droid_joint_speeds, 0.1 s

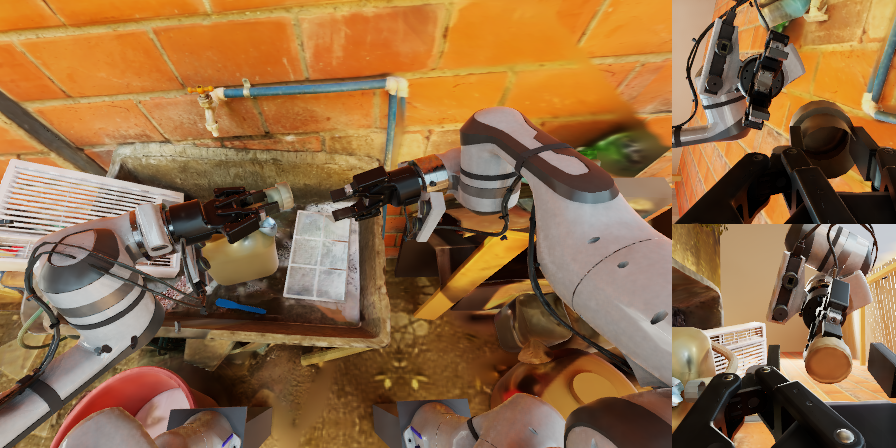R joints 42 -3 -40 -124 77 81 -32, 434 -22 462, -29 95 -8, 1 8 100, 68. L joints -43 -44 35 -153 -81 137 97, 438 102 475, 38 -92 -10, 86 39 -32, 41. Camera 143 8 950, 46 -5 -89, -3 -100 5

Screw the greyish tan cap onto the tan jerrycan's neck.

[-0.02, 0.08, 0.02, 0.03, 0.09, -0.09, -0.02, 0.24, -0.05, -0.01, 0.07, -0.03, -0.03, 0.00, 0.11, 1.00]
